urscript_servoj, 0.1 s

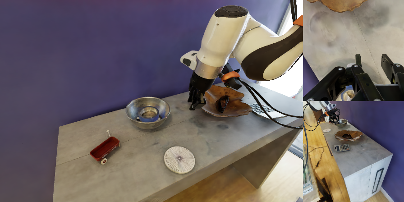R joints 50 28 -11 -118 -26 155 4, 501 378 112, 29 -9 -95, -83 48 -30, 38. Camera 153 773 446, 73 -43 -54, -51 -86 -1
servoj([0.8662, 0.4951, -0.1856, -2.0671, -0.4535, 2.7063, 0.0760])
rq_move(145)

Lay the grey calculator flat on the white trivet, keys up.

servoj([0.9689, 0.3661, -0.2909, -2.2476, -0.5968, 2.6812, 0.2418])
